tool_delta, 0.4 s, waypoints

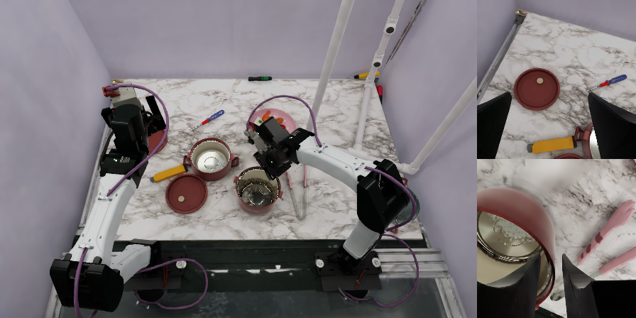R 124 885 442, -21 95 24, 76 0 65, 26. L -274 685 527, -25 27 93, 95 -9 28, 86. Camera 972, 1 87 49, 100 -1 0

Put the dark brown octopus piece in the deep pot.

R511504458499498503500 L500500500
